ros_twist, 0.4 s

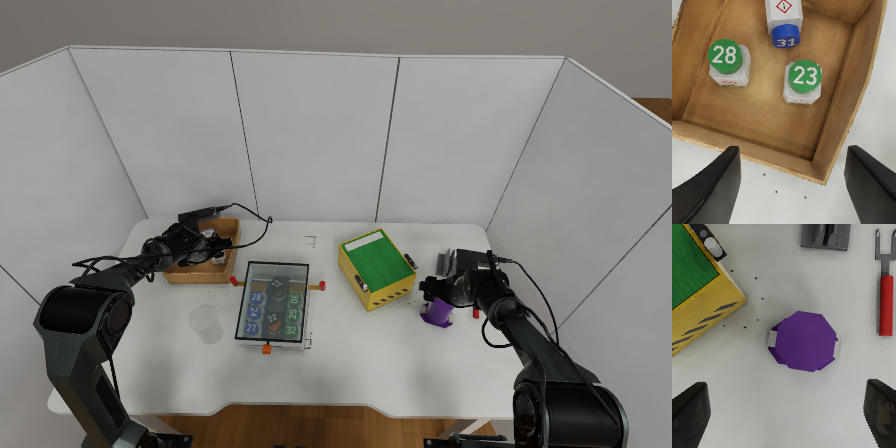R 323 -320 179, 42 -2 -91, -15 -99 -5, 87. L 453 296 146, 48 14 -86, 32 -95 2, 60. Camera -103 -45 923, 65 -1 -76, 1 -100 2

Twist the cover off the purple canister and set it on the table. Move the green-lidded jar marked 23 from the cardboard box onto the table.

right_twist: {linear: {x: 0.026, y: -0.016, z: -0.046}, angular: {x: 0.03, y: 0.29, z: -0.13}}
right_gripper: {position: 0.084}
left_twist: {linear: {x: 0.099, y: 0.006, z: -0.059}, angular: {x: -0.03, y: 0.20, z: 0.21}}
left_gripper: {position: 0.048}
